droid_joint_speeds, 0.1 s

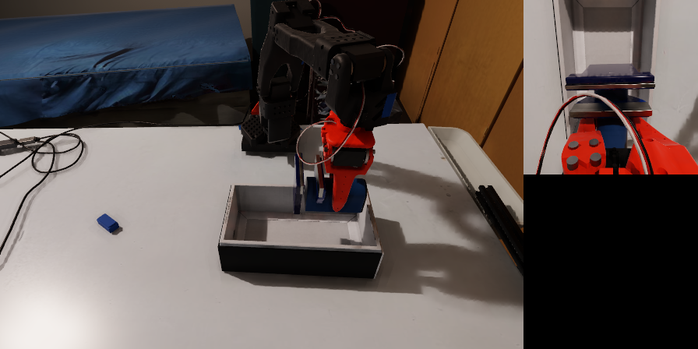R joints -24 19 -21 93 -21, 213 89 90, -2 -3 -100, -100 1 2, 29. Camera 503 28 362, -76 -7 -65, -7 100 -3

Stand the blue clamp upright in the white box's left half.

[0.00, 0.03, 0.10, -0.09, 0.00, 1.00]
